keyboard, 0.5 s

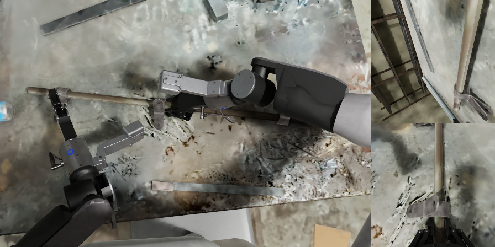R -68 849 261, -69 72 8, 12 0 99, 20. L -327 761 243, -47 35 81, -11 89 -45, 51. Camera 873, -4 97 24, 100 4 0

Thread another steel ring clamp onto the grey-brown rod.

R> a1 f4 l1 z20 L> a16 r36 s4
